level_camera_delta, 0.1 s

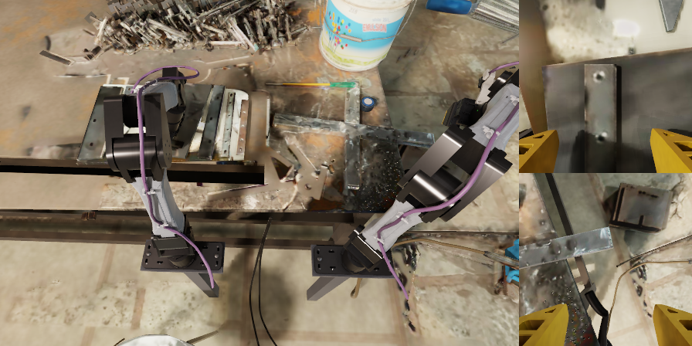R 518 622 480, 17 88 44, 93 0 -36, 56. L -281 777 547, -41 91 11, 23 -2 97, 62. Camera 803, 1 88 48, 100 -1 0

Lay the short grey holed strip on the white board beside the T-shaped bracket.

R500500500500500500501 L503518494496500498501
